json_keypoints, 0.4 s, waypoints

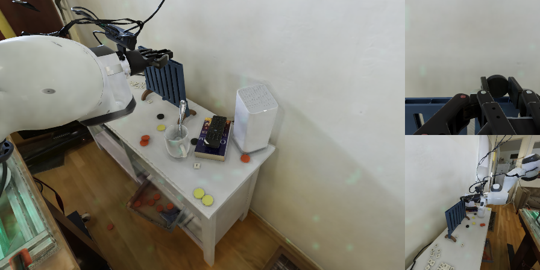R 621 28 272, 99 1 -13, 1 -100 0, 30. Camera 187 -588 593, 50 51 -70, 70 -71 -3
{"arm": {"points": [501.9, 26.0, 287.9, 620.6, 52.7, 272.2, 621.2, 2.6, 272.0]}}

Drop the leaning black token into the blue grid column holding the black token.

{"arm": {"points": [501.2, 25.3, 282.6, 620.0, 36.1, 266.2, 620.1, 16.0, 266.0]}}
